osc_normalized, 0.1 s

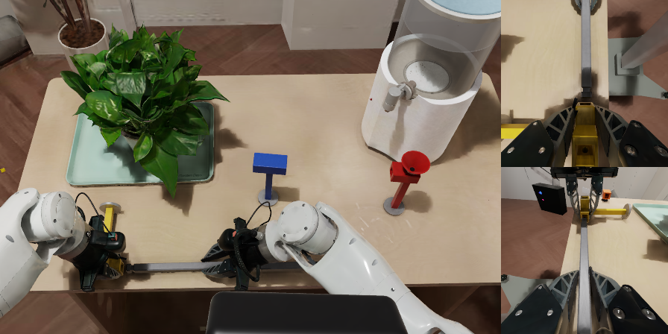R 356 132 18, -4 77 -64, 100 7 2, 16. L 344 325 23, 6 -27 -96, -100 -6 -5, 26. Camera -36 37 965, 56 2 -83, 3 -100 0

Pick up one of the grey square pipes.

[-0.002, -0.017, 0.002, 0.000, 0.000, 0.000, 1.00, 0.000, 0.000, 0.000, 0.000, 0.000, 0.000, 1.00]
